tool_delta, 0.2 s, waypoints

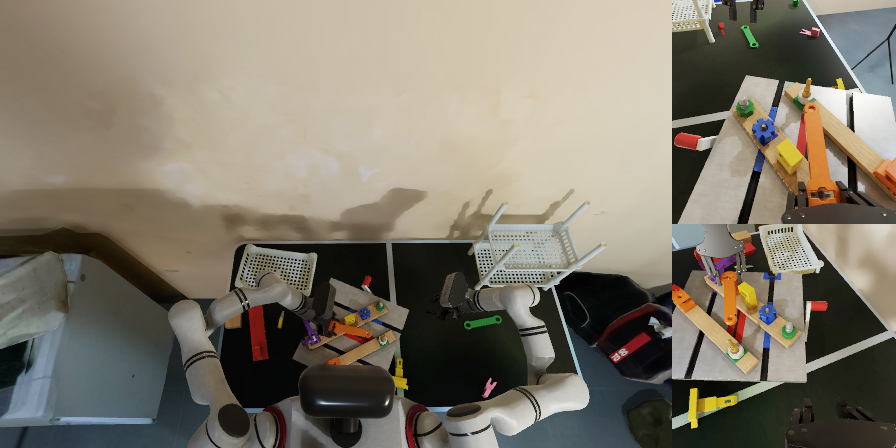R 299 1148 365, -44 88 20, 36 -3 93, 31. L -7 1195 314, 50 86 -10, -21 0 -98, 37. Camera 1329, 0 87 50, 100 0 0

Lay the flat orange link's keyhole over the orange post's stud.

R477504499496498504501 L500501500500500500463
